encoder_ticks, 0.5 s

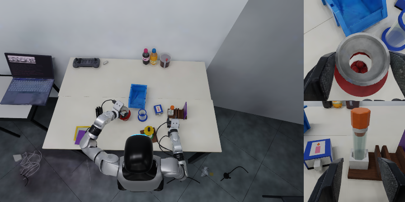R joints -2 -24 2 -14 25 16 -7, 347 -200 69, 98 2 -22, 2 -100 -1, 45. L joints -52 59 -29 -4 -63 57 -8, 371 129 116, 59 -44 -67, -60 -80 0, 63. Camera -102 -35 1129, 48 -2 -88, 0 -100 2
2028,1773,2073,1888,2330,2229,1964,45,1458,2715,1724,2005,1330,2695,1952,63

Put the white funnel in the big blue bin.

2028,1772,2073,1888,2330,2229,1964,46,1296,2436,1811,2162,1182,2832,2428,23
